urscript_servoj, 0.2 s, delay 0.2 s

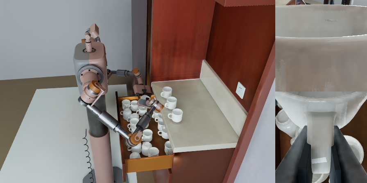R joints 141 -66 -143 -90 86 71 -23, 381 -46 254, -5 72 -69, 94 -20 -27, 9. L joints -96 -81 125 -103 -75 58 53, 394 10 261, 2 -97 -24, -98 -7 21, 77. Camera 111 -1554 1440, 12 82 -56, 99 -14 0
servoj([2.4664, -1.1545, -2.4967, -1.5666, 1.5007, 1.2479, -0.4068]) # right
rq_move(226) # right
servoj([-1.6761, -1.4180, 2.1817, -1.7940, -1.3159, 1.0089, 0.9225]) # left
rq_move(4) # left

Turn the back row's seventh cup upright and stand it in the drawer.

servoj([2.4640, -1.1557, -2.4932, -1.5664, 1.4985, 1.2507, -0.4073]) # right
rq_move(255) # right
servoj([-1.6769, -1.4166, 2.1833, -1.7938, -1.3170, 1.0071, 0.9225]) # left
rq_move(0) # left
